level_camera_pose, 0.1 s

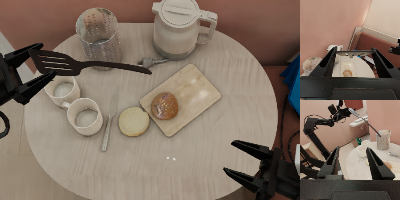R 164 638 114, -91 -7 40, 36 32 88, 57. L -198 562 282, 84 -11 53, 49 -25 -83, 74. Camera 1004, 0 94 34, 100 0 0
R541659279409493540536532588057 L451641320584489553549475417074

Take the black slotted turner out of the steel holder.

R539658277407491535529535589055 L455638314587486547541470414034
